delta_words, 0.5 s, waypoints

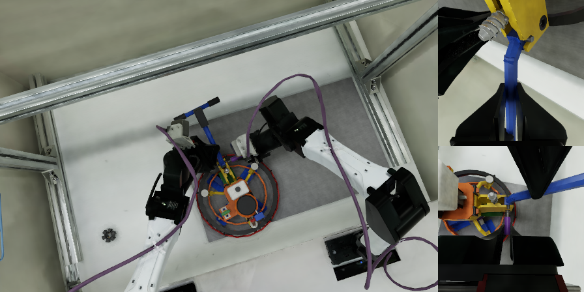R 62 872 138, -77 56 -32, -42 -6 90, 13. L -17 816 153, 38 50 78, -79 61 0, 14. Camera 956, 0 98 19, 100 0 0

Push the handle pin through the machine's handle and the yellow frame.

R left 16 up 1 near 8 ccw 2 tipleft 1 close 13 L right 5 up 1 near 1 tipright 1 close 14
